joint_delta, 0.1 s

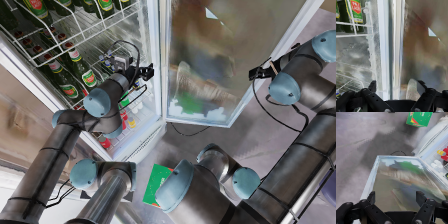R joints 48 -125 112 -96 -72 -38, 377 -374 1146, 44 3 -90, 1 100 4, 88. L joints -88 -56 -141 -3 71 -174, 417 121 1167, 90 -29 -31, -31 -95 0, 88. Camera -128 -7 1695, 51 1 -86, 5 -100 2

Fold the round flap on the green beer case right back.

R650544572442442638500
